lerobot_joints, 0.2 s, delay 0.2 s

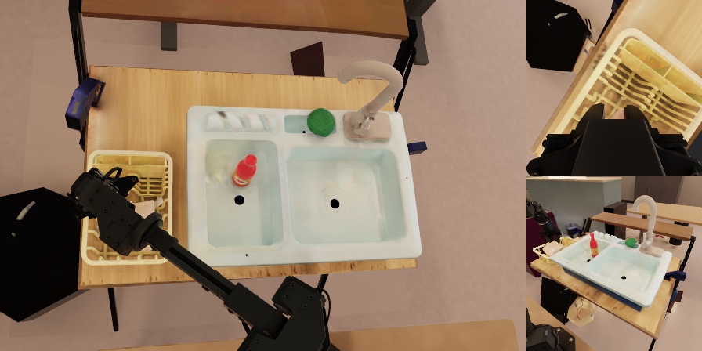R joints 49 33 -24 -10 72 19, 318 322 72, 20 0 -98, 51 -85 10, 19. Camera 158 244 775, 25 -22 -94, -10 -97 20
{"j1.pos": 48.6, "j2.pos": 33.1, "j3.pos": -24.3, "j4.pos": -9.7, "j5.pos": 72.3, "j6.pos": 18.8, "grip.pos": 36}

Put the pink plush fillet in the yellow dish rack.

{"j1.pos": 48.2, "j2.pos": 34.7, "j3.pos": -23.3, "j4.pos": -9.7, "j5.pos": 70.9, "j6.pos": 18.9, "grip.pos": 25}
